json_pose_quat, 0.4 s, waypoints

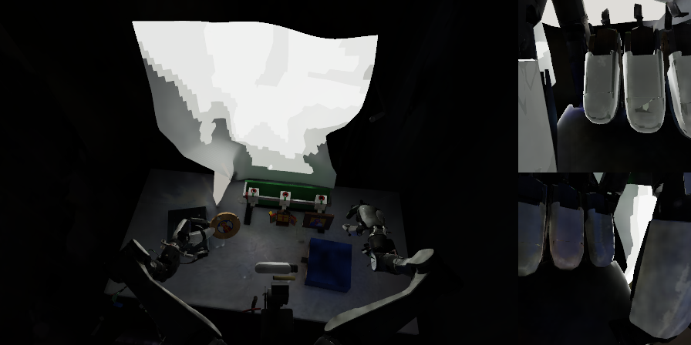R 428 -311 167, 41 80 -45, -91 38 -15, 22, tips 44 96 68, 47 48 74, 26 76 7, 41 75 -7, 54 72 -21. L 407 205 189, 44 -78 45, 85 21 -48, 9, tips 46 -87 64, 44 -52 67, 25 -71 7, 30 -78 -17, 51 -69 -22. Camera -93 22 1288, 56 0 -83, -2 -100 -2
{"right": {"position": [0.428, -0.311, 0.167], "rotation": [0.470, -0.504, 0.686, 0.235], "gripper": 0.022, "thumb": [0.044, 0.096, 0.068], "index": [0.047, 0.048, 0.074], "middle": [0.026, 0.076, 0.007], "ring": [0.041, 0.075, -0.007], "little": [0.054, 0.072, -0.021]}, "left": {"position": [0.407, 0.205, 0.189], "rotation": [0.588, 0.129, 0.510, -0.615], "gripper": 0.009, "thumb": [0.046, -0.087, 0.064], "index": [0.044, -0.052, 0.067], "middle": [0.025, -0.071, 0.007], "ring": [0.030, -0.078, -0.017], "little": [0.051, -0.069, -0.022]}}

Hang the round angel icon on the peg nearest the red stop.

{"right": {"rotation": [0.470, -0.503, 0.686, 0.235], "gripper": 0.029, "ring": [0.041, 0.075, -0.008]}, "left": {"position": [0.449, 0.122, 0.169], "rotation": [0.533, 0.350, 0.464, -0.614], "gripper": 0.000, "ring": [0.030, -0.078, -0.018], "little": [0.050, -0.069, -0.022]}}
